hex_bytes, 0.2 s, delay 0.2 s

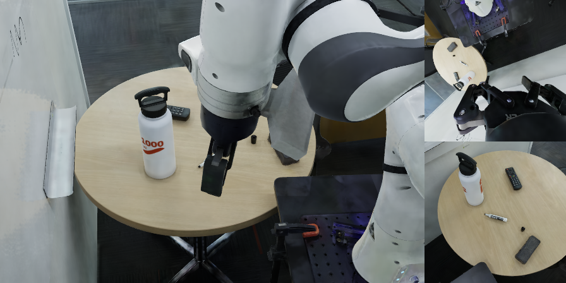R 10 516 516, -7 98 21, -28 18 -94, 87. Camera 1010, -1 67 75, 100 1 0

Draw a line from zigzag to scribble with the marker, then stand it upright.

7C06DD8C57E58418C65DE
